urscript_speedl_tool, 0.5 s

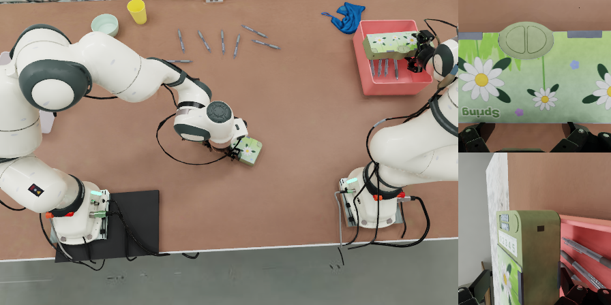R 727 974 829, -7 50 86, 5 86 -50, 89. L -29 1087 402, 1 100 1, 90 0 -43, 89. Camera 1105, 0 94 35, 100 0 0

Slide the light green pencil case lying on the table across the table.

speedl(in_tool([0.001, 0.000, 0.000, 0.00, 0.00, 0.00]), a=5) # right
rq_move(0) # right
speedl(in_tool([0.108, -0.023, 0.000, -0.01, 0.00, 0.57]), a=5) # left
rq_move(0) # left
